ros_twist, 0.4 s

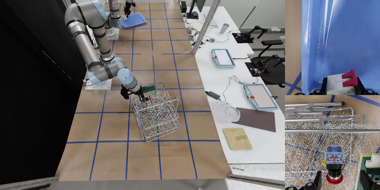R 434 -689 221, 32 11 -94, -31 95 0, 64. L 211 673 69, -29 -19 -94, 55 -84 0, 46. Camera 431 -1117 1005, 0 49 -87, 100 -1 -1

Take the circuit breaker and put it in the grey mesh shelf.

right_twist: {linear: {x: 0.063, y: 0.136, z: 0.092}, angular: {x: 0.00, y: -0.01, z: 0.29}}
right_gripper: {position: 0.087}
left_twist: {linear: {x: 0.115, y: -0.095, z: 0.093}, angular: {x: -0.01, y: 0.01, z: 0.41}}
left_gripper: {position: 0.006}
